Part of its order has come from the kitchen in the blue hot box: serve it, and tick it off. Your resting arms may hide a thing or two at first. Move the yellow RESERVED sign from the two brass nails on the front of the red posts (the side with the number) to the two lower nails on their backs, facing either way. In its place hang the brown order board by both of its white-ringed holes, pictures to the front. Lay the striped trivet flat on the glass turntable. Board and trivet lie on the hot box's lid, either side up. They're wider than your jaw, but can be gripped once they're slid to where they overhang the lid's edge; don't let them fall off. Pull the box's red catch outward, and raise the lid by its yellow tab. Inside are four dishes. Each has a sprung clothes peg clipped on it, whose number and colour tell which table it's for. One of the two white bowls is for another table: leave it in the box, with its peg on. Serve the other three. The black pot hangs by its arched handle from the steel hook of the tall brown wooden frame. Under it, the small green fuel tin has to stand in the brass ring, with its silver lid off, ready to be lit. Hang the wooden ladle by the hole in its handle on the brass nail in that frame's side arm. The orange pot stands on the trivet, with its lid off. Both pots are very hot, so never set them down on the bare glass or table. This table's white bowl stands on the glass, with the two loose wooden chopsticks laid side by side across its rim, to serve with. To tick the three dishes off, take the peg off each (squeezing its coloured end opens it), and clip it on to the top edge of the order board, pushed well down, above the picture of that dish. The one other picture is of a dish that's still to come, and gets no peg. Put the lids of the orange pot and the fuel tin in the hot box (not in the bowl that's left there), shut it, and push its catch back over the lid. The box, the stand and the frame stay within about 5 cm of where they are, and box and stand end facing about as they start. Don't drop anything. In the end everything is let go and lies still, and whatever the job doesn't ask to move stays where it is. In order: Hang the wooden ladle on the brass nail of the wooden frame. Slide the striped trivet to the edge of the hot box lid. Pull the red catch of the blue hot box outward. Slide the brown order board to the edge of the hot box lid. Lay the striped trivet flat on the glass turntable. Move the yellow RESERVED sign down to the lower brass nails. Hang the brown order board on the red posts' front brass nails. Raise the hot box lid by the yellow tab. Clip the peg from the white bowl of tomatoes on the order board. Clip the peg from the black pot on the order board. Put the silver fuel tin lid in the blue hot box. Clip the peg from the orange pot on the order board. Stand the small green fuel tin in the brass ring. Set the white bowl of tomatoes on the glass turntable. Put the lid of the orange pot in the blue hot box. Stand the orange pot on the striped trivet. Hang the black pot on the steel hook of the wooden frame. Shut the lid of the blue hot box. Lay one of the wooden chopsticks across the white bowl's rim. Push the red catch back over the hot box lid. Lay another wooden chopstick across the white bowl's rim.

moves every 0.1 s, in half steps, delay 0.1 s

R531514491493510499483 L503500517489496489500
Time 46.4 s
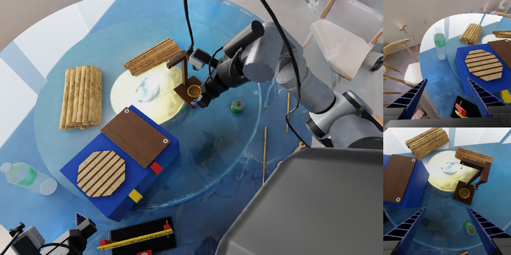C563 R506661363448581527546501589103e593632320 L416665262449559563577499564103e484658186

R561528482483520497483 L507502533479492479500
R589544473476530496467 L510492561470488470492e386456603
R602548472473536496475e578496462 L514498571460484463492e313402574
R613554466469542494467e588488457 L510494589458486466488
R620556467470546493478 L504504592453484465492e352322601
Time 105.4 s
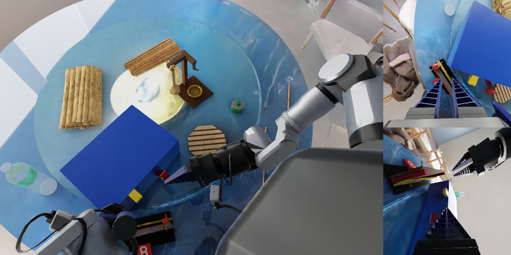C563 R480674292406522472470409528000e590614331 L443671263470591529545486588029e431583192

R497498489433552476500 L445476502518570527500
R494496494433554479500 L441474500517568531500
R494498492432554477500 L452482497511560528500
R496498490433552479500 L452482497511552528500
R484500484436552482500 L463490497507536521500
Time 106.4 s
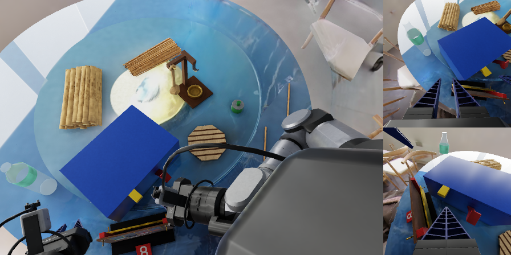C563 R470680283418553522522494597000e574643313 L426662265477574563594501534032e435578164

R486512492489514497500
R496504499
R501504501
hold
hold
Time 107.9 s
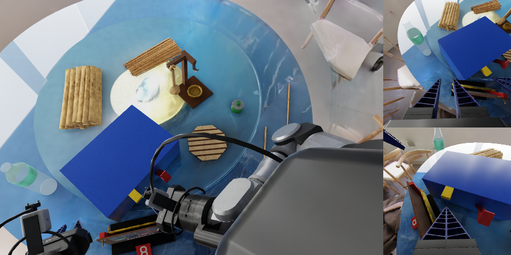C563 R467682280421556525530501595000e568648307 L426663265477574563594501534032e435578164

hold
hold
hold
hold
hold
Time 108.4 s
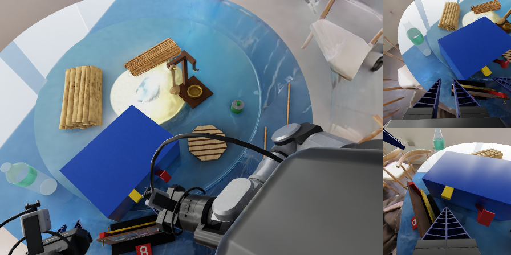C563 R468682280421556525530501595000e568648307 L426663265477574563594501534032e435578164

hold
hold
hold
hold
hold
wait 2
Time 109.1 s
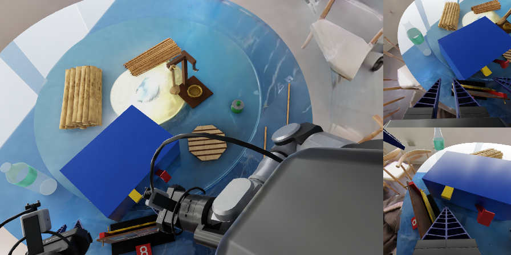C563 R468682280421556525530501595000e568648307 L426663265477574563594501534032e435578164

hold
hold
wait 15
R483512509
R466524514
R467518516
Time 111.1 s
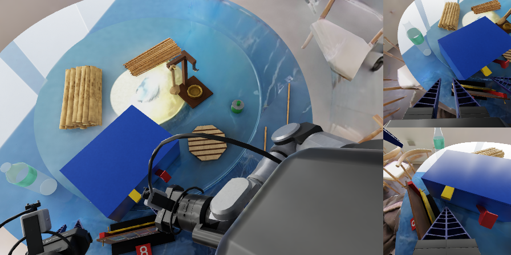C563 R464685282421556524530501595000e568648307 L426663265477574563594501534032e435578164

R477508509
R484498504
R489492503501500501500
R489470503503502508500
R487452504504502513500
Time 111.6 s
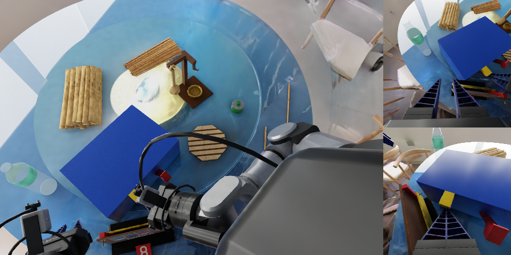C563 R461684284420554526531500595000e565648307 L426663265477574563594501534032e435578164

R483416506507502524500
R477380511513502538500
R472372520514502545500
R468380524513502544500e510502499
R459386533513504535500e492498500
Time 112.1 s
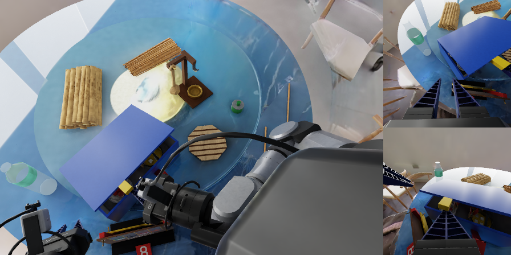C563 R456662287409529531533500595000e566647308 L426663265477574563594501534032e435578164

R451388541509506528500
R441390551506504517500
R434398555503504506500
R427404565501506504500
R422414569500506503500
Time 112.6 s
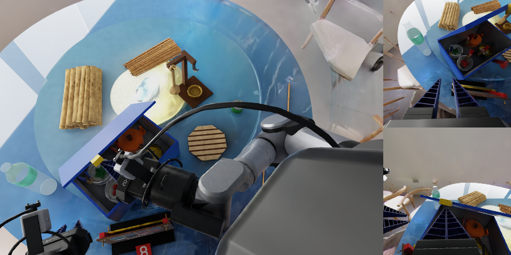C563 R441636299408514535536500593000e555640312 L426663265477574563594501534032e435578164

R417430575500506500500
R411440578500506500500
R411456581501506499500e441460500
R411468581501506499500e445464493
R427484568499506499500
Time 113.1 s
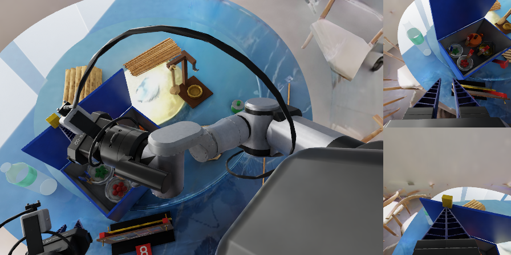C563 R418625318409517538539500592000e540630315 L426663265477574563594501534032e435578164

R442494555
R466498534500504500500
R483496523
R510492504
R533490493
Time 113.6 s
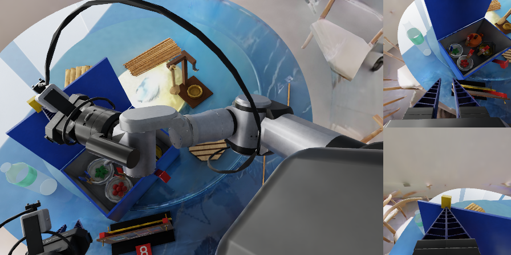C563 R411624326410517541541500591000e536625315 L426663265477574563594501534032e435578164

R564510490496500490514
R588530494491498480507
R605546508489496475508
R612558515486496469500
R615562521486496466511
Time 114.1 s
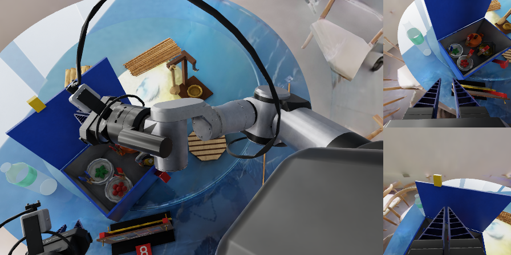C563 R434635326415538537540500592011e549626323 L426663265477574563594501534032e435578164

R612560518487496467508
R613564520487496467512
R615564518487496467508
R605558520489496469510
R593552517490496473507
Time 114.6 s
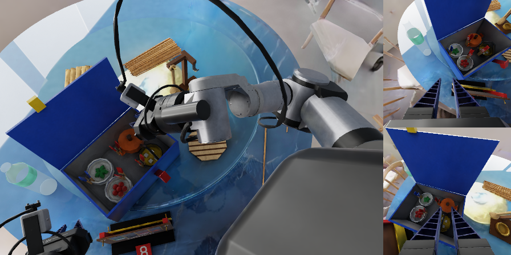C563 R461650330428564528536500593027e567622330 L426663265477574563594501534032e435578164

R568536514493498482506e541498501
R547524510496500487500e524502499
R520510503497500494500
R504500501
R500498500
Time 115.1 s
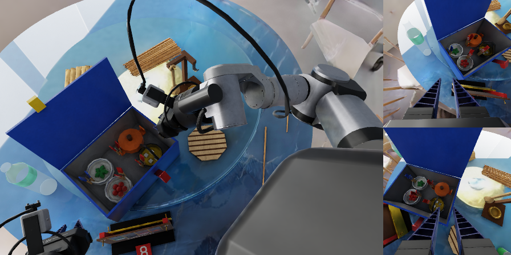C563 R474658333437574523535500594033e576620331 L426663265477574563594501534032e434579168

hold
L510510527494480492500
L521520552489460486500
L537522588486444480500
L537530599482430476500
L540528610480428475500
